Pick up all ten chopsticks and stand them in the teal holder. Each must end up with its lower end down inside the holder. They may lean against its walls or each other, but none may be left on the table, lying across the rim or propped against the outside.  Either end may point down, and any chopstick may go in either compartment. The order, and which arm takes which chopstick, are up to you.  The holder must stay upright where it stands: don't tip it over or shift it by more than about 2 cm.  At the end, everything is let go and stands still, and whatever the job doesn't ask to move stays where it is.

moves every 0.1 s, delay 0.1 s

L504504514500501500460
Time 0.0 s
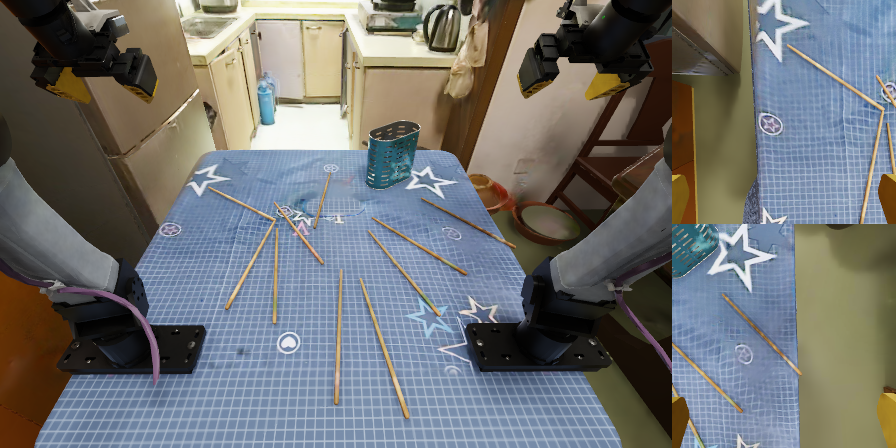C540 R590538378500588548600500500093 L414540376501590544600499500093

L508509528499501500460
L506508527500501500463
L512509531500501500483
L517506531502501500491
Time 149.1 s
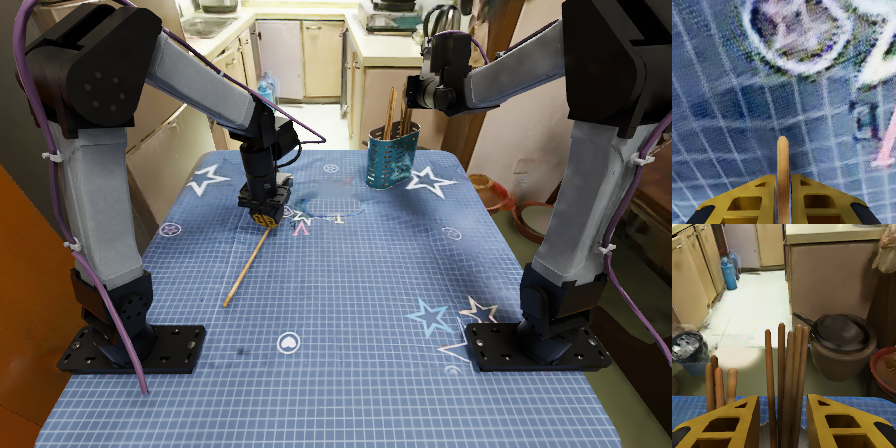C540 R553552444494522597600506505019 L468606380505600507597497477003

R543461494501504503500 L519445519518504495499
R537471496499503502500 L516454517516504496498
R522482497 L510467512512503498499
R523485496498502501520 L512463515514503497498
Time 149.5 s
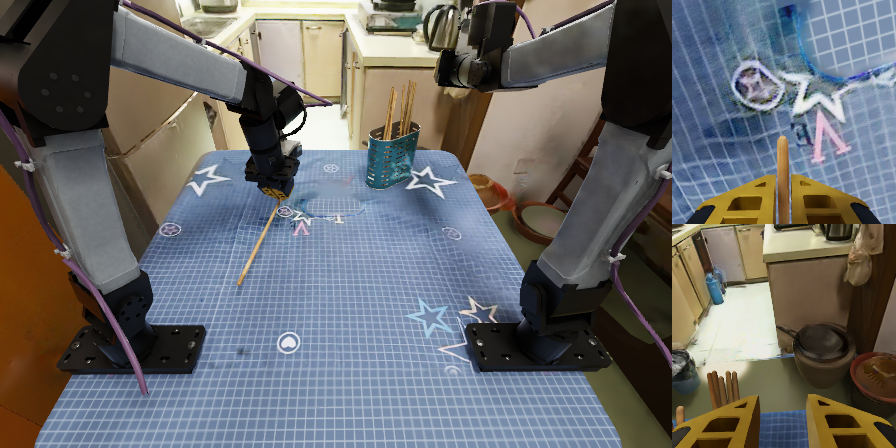C540 R566544443499521598600507499019 L473595385511598519596495473003

R525486494497502499520 L516457519517503496499
R531485494497504498511 L520450523520504494499
R532485494497505498500 L523445526523504492499
R528488494497504497500 L524442528524504491499
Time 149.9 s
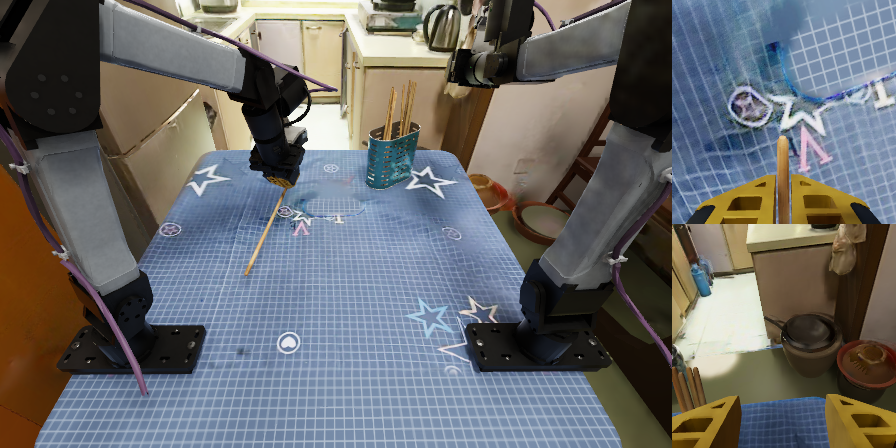C540 R576544441505527596600507493039 L478587389514595529595495470003

R525492494496504497500 L525442529525504491498
R523494495496504497500 L526440529526504491498
R522493495497505497500 L527438529526503491499
R522492495498506496500 L527435529527503490499
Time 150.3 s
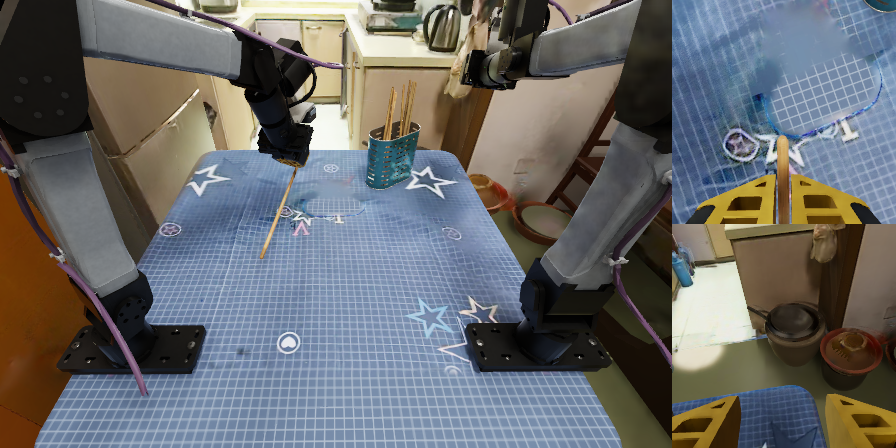C540 R582546440510533594599505488039 L483578394520589541594494467003

R516489497499504497500 L521444524523502491499
R516491497499504497500 L520443523523502491499
R517493498498505496500 L521440524524502491498
R519496498497505496500 L526432526526502490499
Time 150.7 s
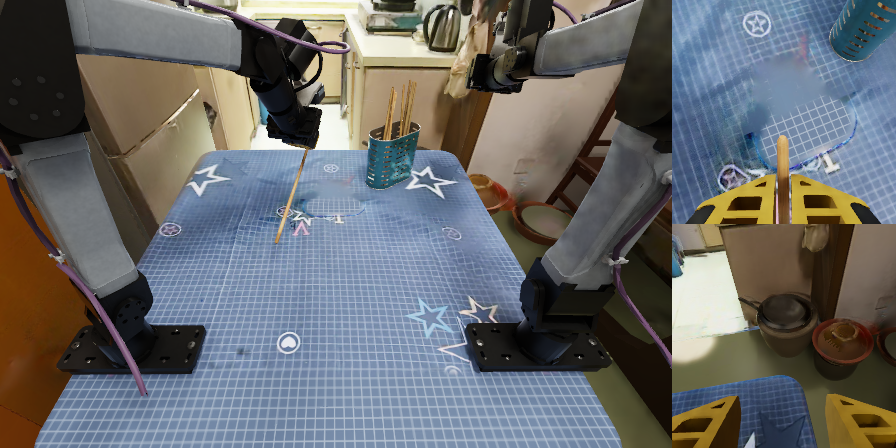C540 R586549439512537592599503486039 L488570399525582552593494464003

R519496499497505496500 L531431530528502488498
R518497500498505497500 L533435533528502488499
R517498501498505497500 L535441535528502489498
R514498502498504497500 L528453530523501491498
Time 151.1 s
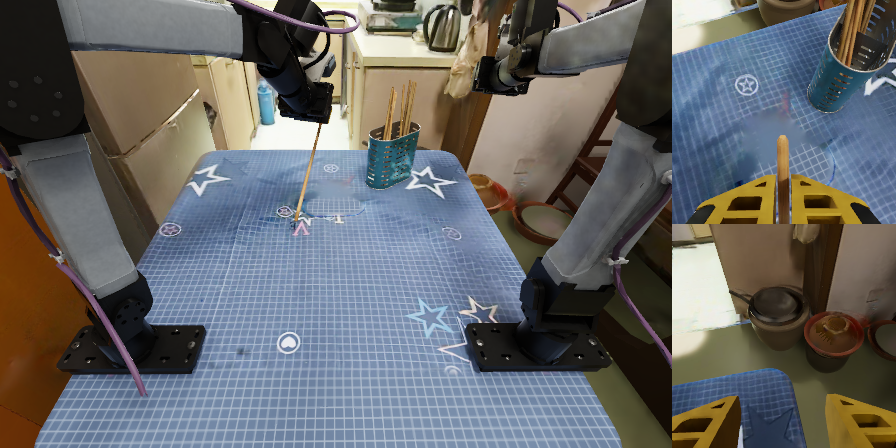C540 R589550437515541590599501483039 L497556406534567566591494460003

R514498503498504497500 L527454527522500492498
R514497504498504497500 L525450523522500492499
R515498504498504497500 L527441523524500491498
R514498504499504497500 L529435523525500489499
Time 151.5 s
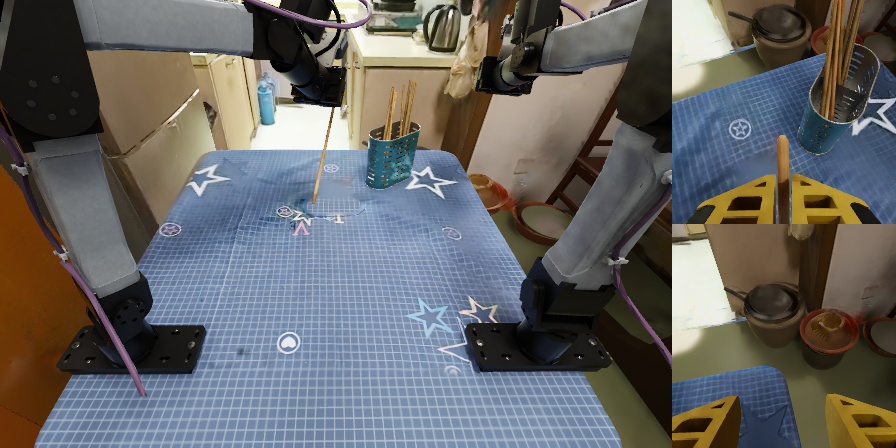C540 R591550437517541589598500481039 L504549412538555574590495457003

R514499504499503498500 L529434523526499489498
R512499504499503498500 L528437522525499489499
R508499505500502499500 L529440521525498490498
R503498506 L530439520525498489498
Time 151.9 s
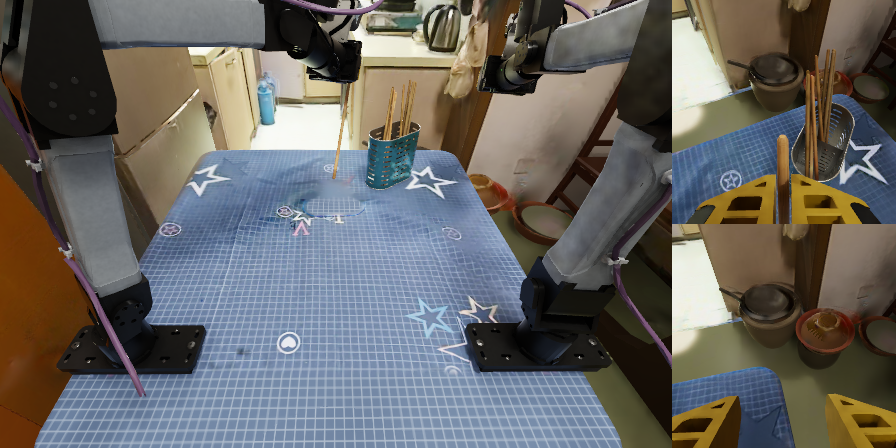C540 R593550437518542589598500480039 L511538416542541581590496456003

R501498507501500500500 L527442518524498490498
R501498507 L527441517525498489499
R501498507 L527439516526497488499
R501498507 L526441514525497487498
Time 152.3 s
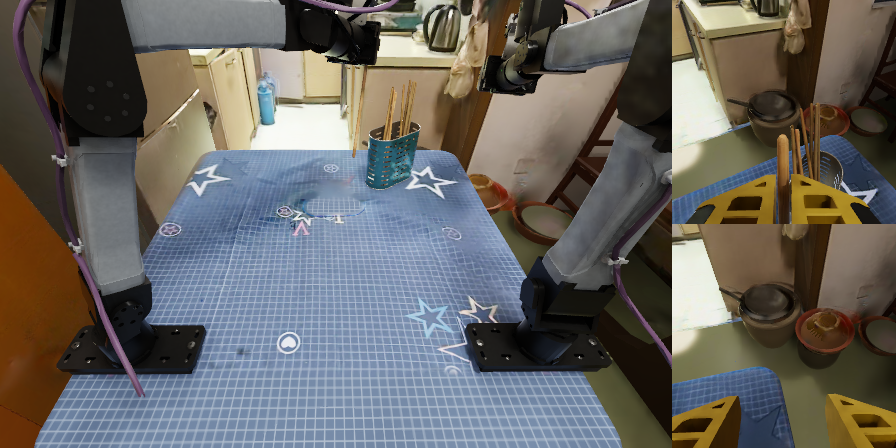C540 R593550437518542589598500480039 L519528422544525586589499455003

R501498506 L528444512526497487498
R501499506 L527448510525497487499
R501499505 L520455507521497489499
R501499504 L516463504519497490498
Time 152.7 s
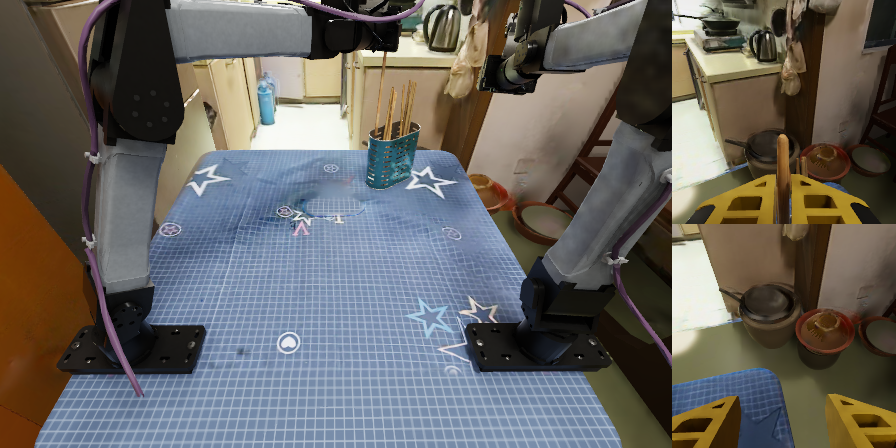C540 R593550437518542589598500480039 L529520426545507589589500455003

R501499504 L512467503518497490498
R501499504 L509475502515497491498
R501499504 L506483501511498493499
R501499504 L503487499508498494499
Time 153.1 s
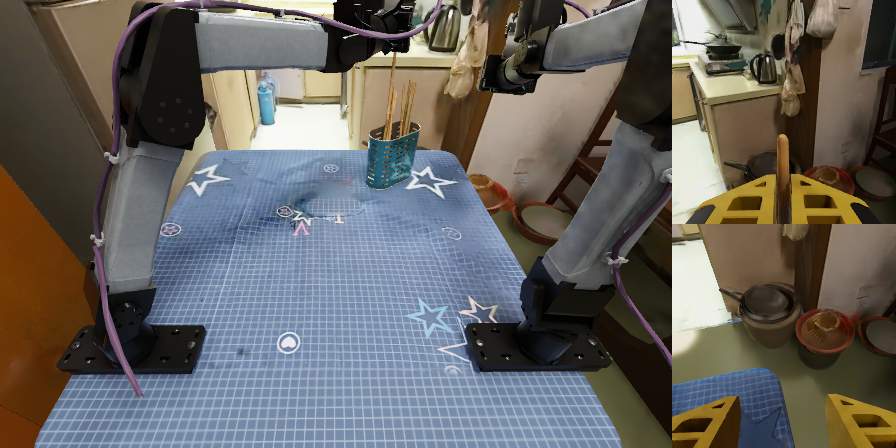C540 R593550438518542589598500480039 L533519428544497590590502456003

R501498504 L501490499507498495499
R501498502 L502495499506498496498
R501497501 L503499499505499497499
R501497501 L501499498503499499499
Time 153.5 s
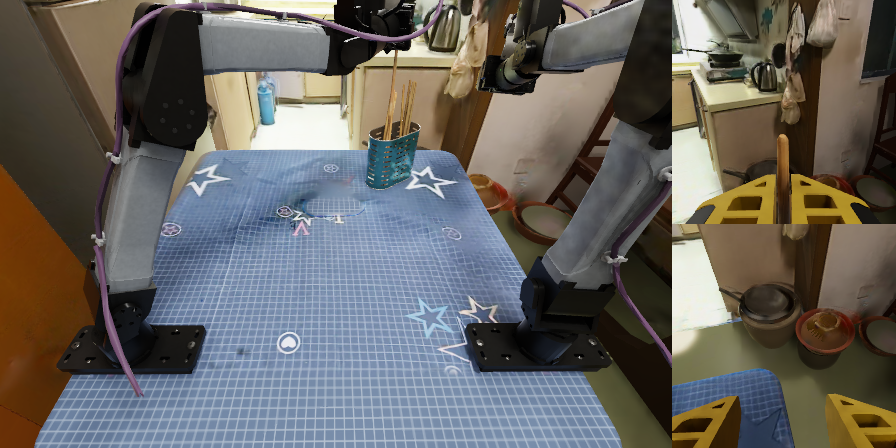C540 R593550438518542589598500480039 L533517428544494590590501456003

R501498501 L499496498502500499498
R501497501 L498494497501500500499
R501497501 L498494497
R501497501 L497494497
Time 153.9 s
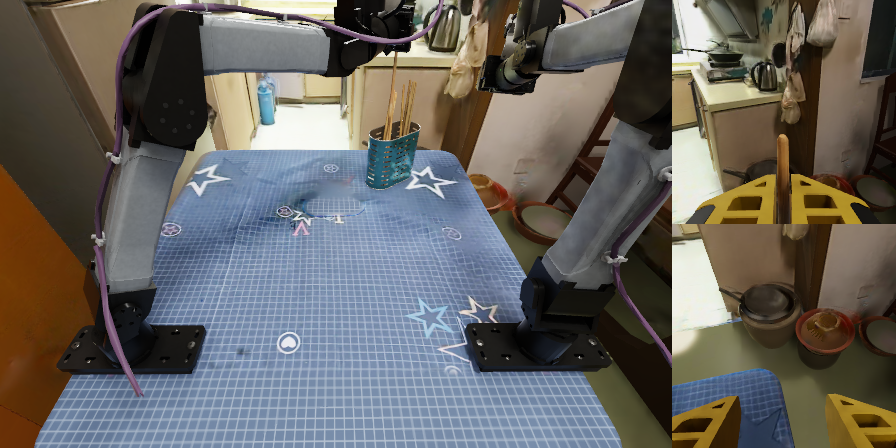C540 R593550438518542589598500480039 L533518428544494590590501456003

R501498501 L497492497
R501498501 L497491497
R501498501 L497491497
R501498501 L497490497
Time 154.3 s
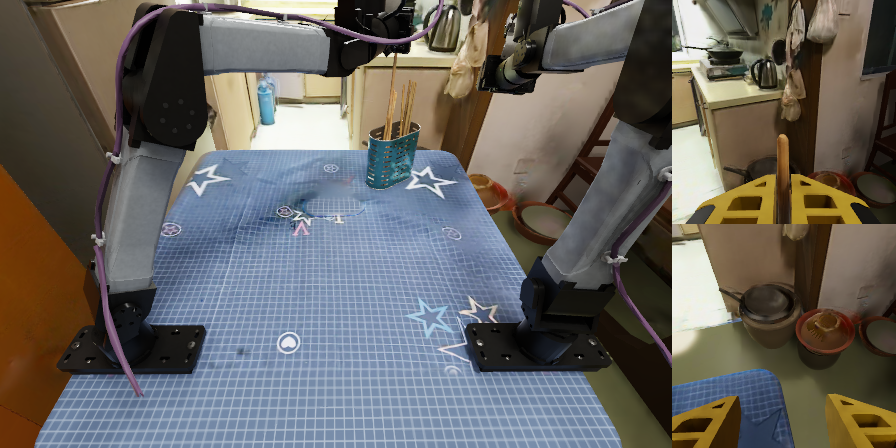C540 R593550438518542589598500480039 L533518428544495590590501456003

R501498501 L497490497
R501498501 L497491498
R501498501 L497490497
L497490497
L497490497
L497491497
L497490497
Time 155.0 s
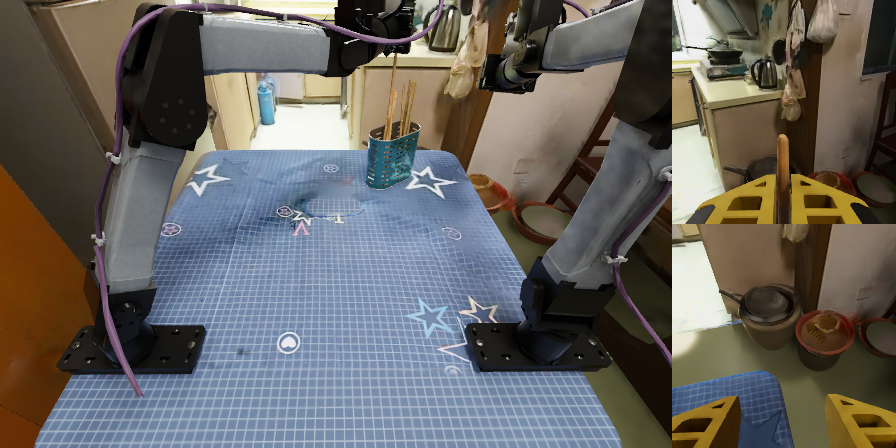C540 R593549439518541589598500480039 L533518428544495590590501456003

L497491497
L497491497
L497500501502501497499
L497509505502502494499
L499522508500501495499
L501526508499502495499
L502530511498501495499
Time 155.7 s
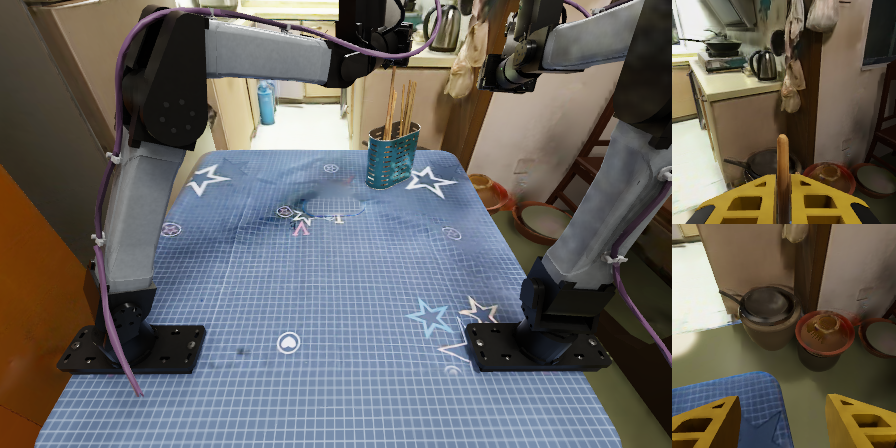C540 R593549439518541589598500480039 L533525428544498590590502456003

L502525511499501495498
L503534512497501496499
L503540512496501496499
L502535511497501496499
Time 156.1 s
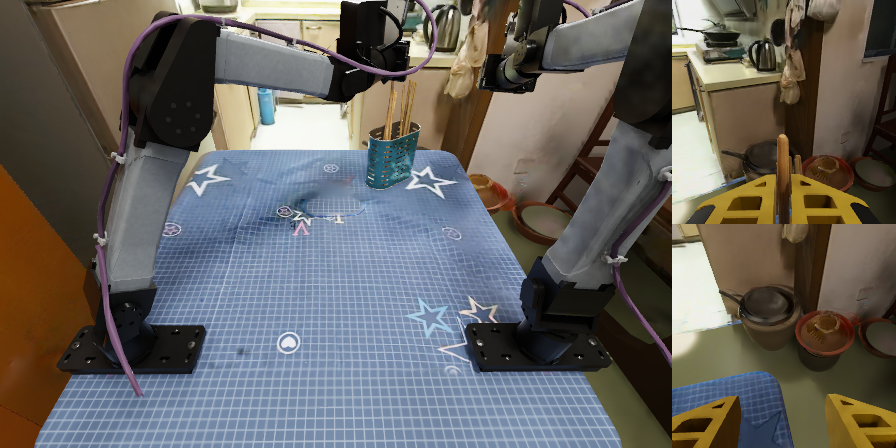C540 R593549439518541589598500480039 L534533430544501590590500456003

L502539512496501496499
L501541512496501496498
L501535510497501496499
L501536511497501496499
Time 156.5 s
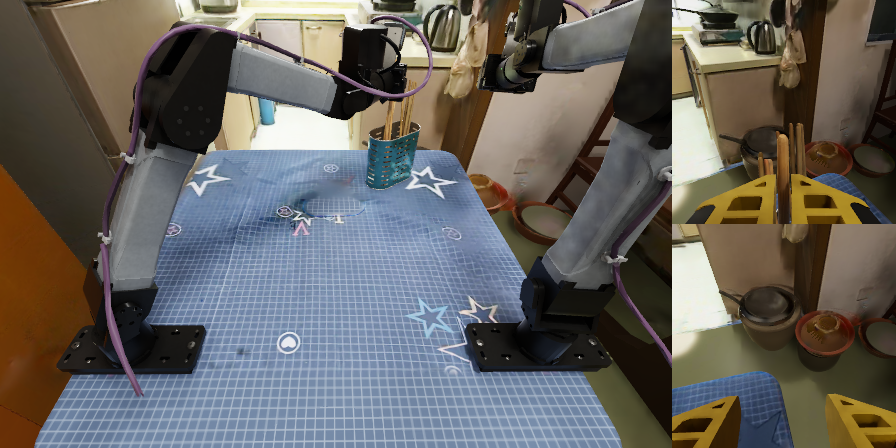C540 R593549439518541589598500480039 L534545432544507589590499456003

L502536511496501496499
L502532511497500495499
L501530510497500496499
L500521508499500496519
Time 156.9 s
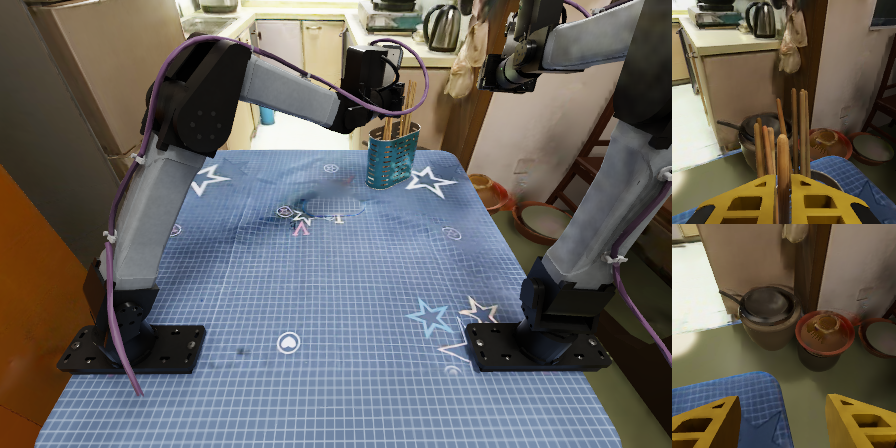C540 R593549439518541589598500480039 L535555433544512589590498456003

L499512507500500495519
L499506506501500495512
L499505506501500495500
L499505506501500496500
